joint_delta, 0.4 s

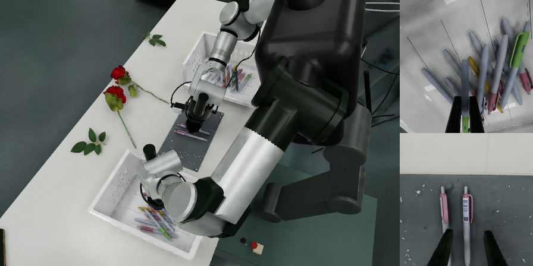R joints -70 -22 91 -77 -39 61 4, 294 -20 30, 21 -1 -98, -3 -100 0, 43. L joints -35 61 -53 -91 54 57 -106, 272 316 47, 1 0 -100, 42 91 0, 10. Camera 38 609 1007, 19 -52 -84, -94 -35 0

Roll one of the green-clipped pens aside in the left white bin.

R496496498491497505501503 L501501501500501503499490
